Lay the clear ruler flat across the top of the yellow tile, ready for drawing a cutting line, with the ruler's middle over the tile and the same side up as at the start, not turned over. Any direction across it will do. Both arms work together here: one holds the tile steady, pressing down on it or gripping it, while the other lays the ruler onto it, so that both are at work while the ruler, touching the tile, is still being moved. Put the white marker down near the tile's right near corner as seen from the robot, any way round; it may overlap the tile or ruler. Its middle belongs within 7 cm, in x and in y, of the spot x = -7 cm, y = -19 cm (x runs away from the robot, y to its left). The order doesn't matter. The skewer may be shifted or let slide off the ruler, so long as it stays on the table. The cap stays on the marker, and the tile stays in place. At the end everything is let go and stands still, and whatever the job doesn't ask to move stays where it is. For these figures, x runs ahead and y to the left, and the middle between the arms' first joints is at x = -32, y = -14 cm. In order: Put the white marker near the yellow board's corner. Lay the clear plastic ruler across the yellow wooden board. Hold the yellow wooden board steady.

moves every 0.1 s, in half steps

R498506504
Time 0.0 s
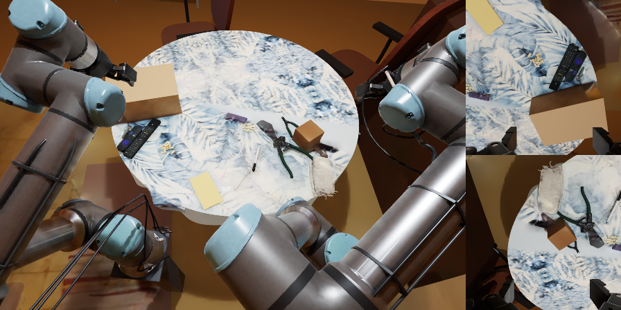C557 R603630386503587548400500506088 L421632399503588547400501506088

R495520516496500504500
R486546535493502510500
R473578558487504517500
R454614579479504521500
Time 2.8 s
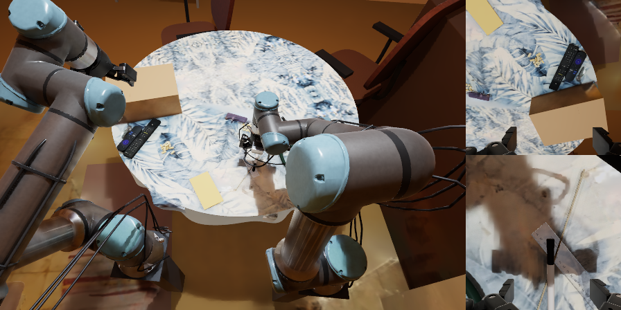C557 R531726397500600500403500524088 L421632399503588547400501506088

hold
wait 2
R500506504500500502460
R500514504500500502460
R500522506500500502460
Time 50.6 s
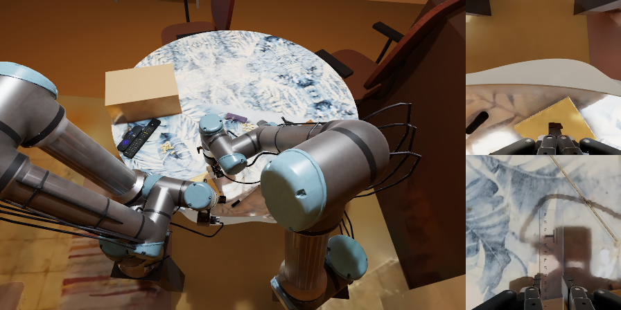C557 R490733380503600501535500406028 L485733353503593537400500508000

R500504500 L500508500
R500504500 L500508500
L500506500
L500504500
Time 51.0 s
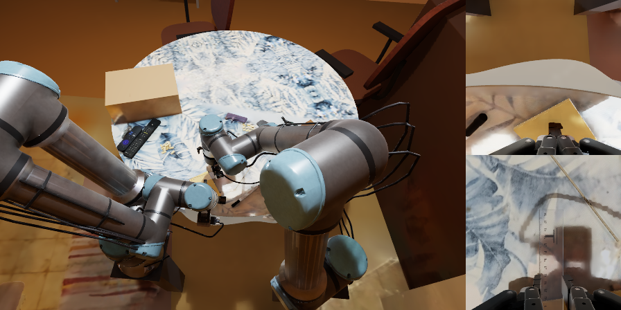C557 R490734380503600501535500406028 L485734353503593537400500508000

hold
hold
hold
L500502500
hold
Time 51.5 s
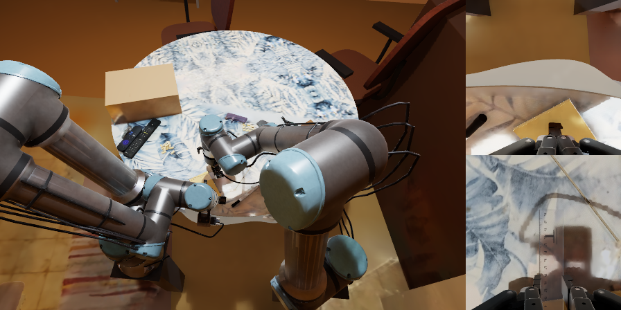C557 R490734380503600501535500406028 L485734353503593537400500508000

hold
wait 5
R502500498
R502500496
R504500492
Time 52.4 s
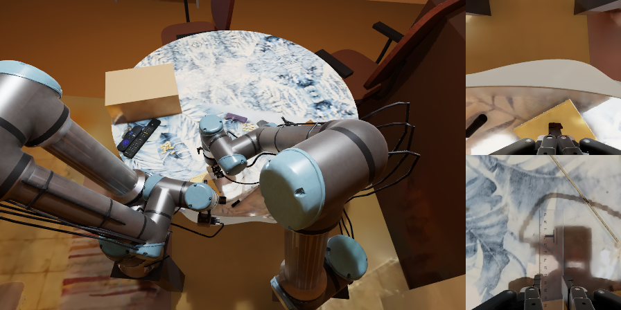C557 R490734380503600500535499406028 L485734353503593538400500508000

R505500490
R507500488502500498490
R507498486
R509498485
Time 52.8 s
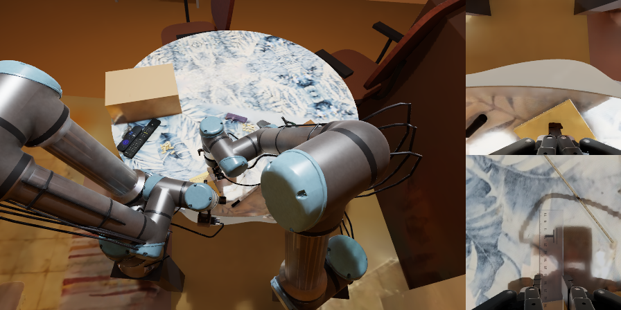C557 R491734379503600500535499406028 L485734353503593538400500508000

R509498483
R509498483502500498490
R507498484
R507498486
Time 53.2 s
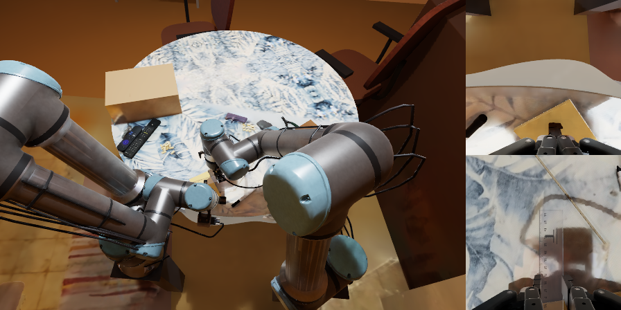C557 R492735377504600501535499406028 L485734353503593538400500508000

R505498488
R504498492502500498490
R504498494
R502498496502500498518
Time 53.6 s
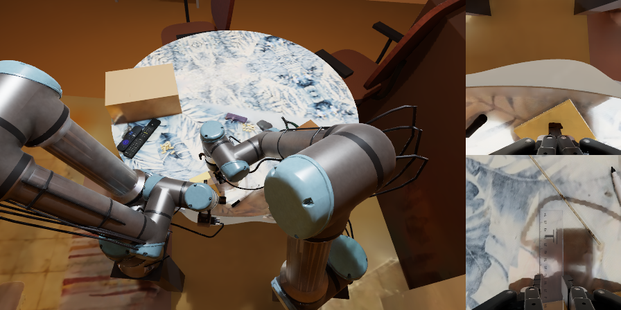C557 R493735375505600501535499406028 L485734353503593538400500508000

R500498498502500500518
R500496500500500500518
R500496500500500500518
R500472500500500500518 L498478500
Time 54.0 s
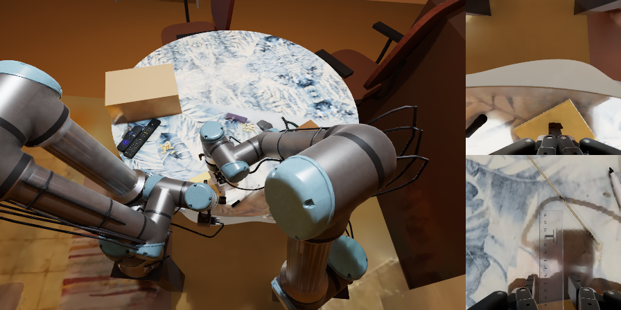C557 R493734375505600501535499406043 L485734353503593538400500508000

R500450500 L498452500
R514412507500500500540 L482416505500500500540
R529384514500500500540 L468384508500500500540
R551368523500500500540 L445366515500500500540
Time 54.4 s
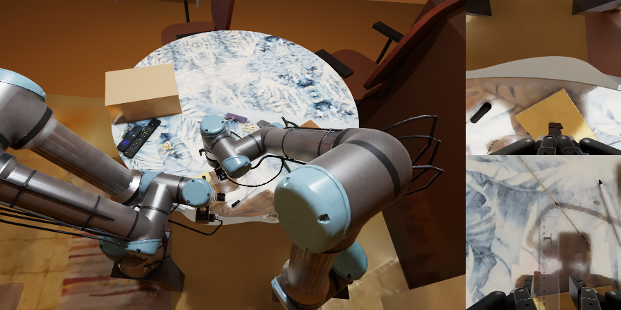C557 R494726375506600501535499406050 L484726353503593538400500508007

R570360528500500500540 L425358520500500500540
R582358534502500500533 L411356523500500500540
R590356535502500500517 L401356525500500500540
R584372532 L407372525502500500540
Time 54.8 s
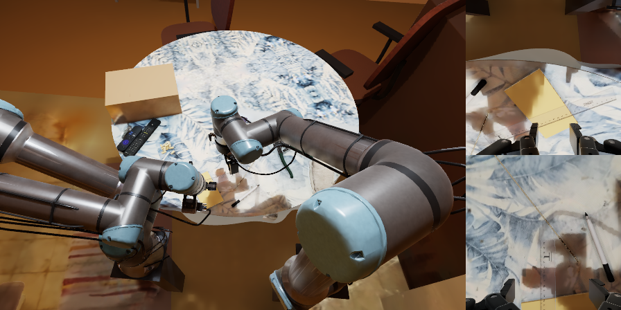C557 R503709379506600501535499406086 L474709356502593538400500508045

R576386528 L417386522502500498540
R553420521 L439420515500500498537
R535448514 L460448510500500498522
R519470509 L476470505500500500510
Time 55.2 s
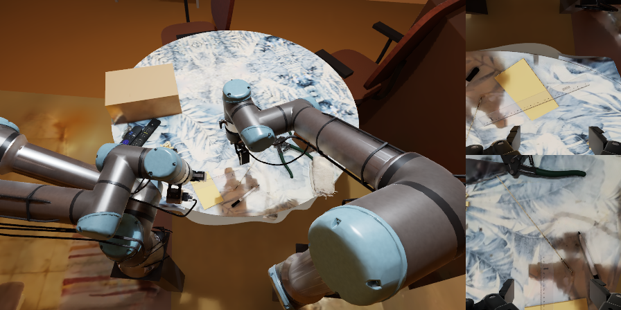C557 R510698381506600502535500406088 L467698358503592538400500508083

R510484505 L488484503500500500507
R504492504 L494492502
R502496504 L498494500
hold
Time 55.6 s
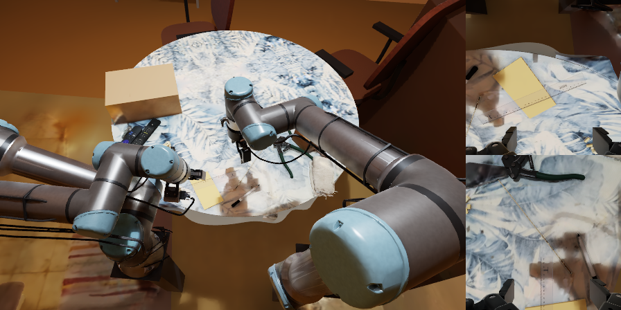C557 R511697382506600502535500406088 L465697358503592538400500508087

hold
hold
hold
hold
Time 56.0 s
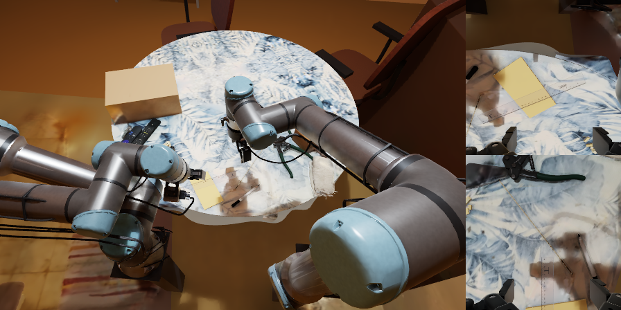C557 R511696382506600502535500406088 L465697358503592538400500508087

hold
hold
hold
hold
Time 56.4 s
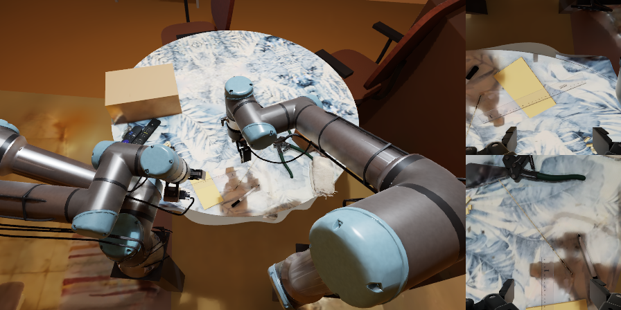C557 R511697382506600502535500406088 L465697358503592538400500508087

hold
hold
hold
hold
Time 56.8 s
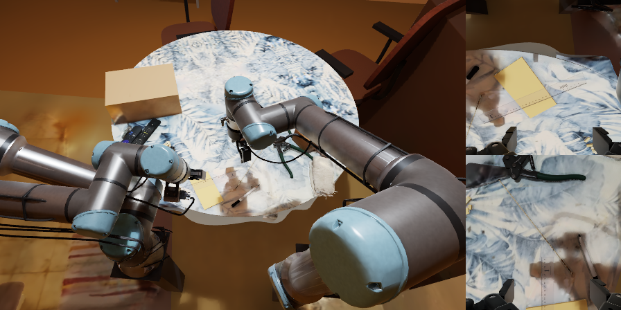C557 R511697382506600502535500406088 L466697358503592538400500508087

hold
hold
hold
hold
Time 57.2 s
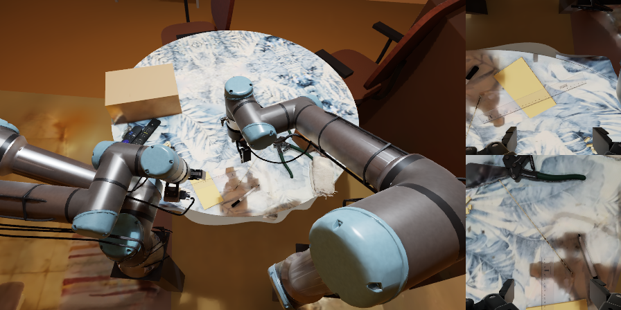C557 R511697382506600502535500406088 L466697358503592538400500508087

done
